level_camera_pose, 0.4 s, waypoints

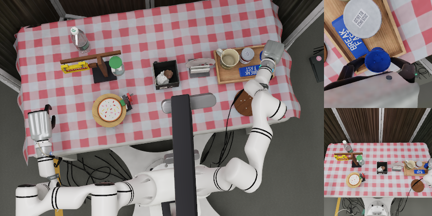R 462 1734 537, 0 100 0, 34 -1 94, 51, tips 2 65 131, 4 135 138, -8 89 82, -26 88 79, -46 93 78. L -441 1598 254, 17 81 55, -21 -52 83, 24, tips -3 71 131, -1 119 138, 9 85 83, 27 86 78, 45 93 75. Camera 1814, 0 99 17, 100 0 0
R615933384500600500534499594051t500500500i500500500m500500500r500500500l500500500 L390900314517581555479448583024t500500500i500500500m500500500r500500500l500500500

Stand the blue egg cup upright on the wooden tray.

R614941388499600500539500592002 L390900314517581555479448583030
